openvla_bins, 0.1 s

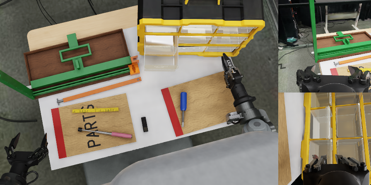R 316 -131 1145, -28 -90 34, -4 -34 -94, 26. L -353 139 1021, 4 -67 74, 100 1 -4, 89. Camera 1197, 0 -21 -98

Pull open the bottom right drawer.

130 127 129 128 128 128 76 128 128 128 128 128 128 255
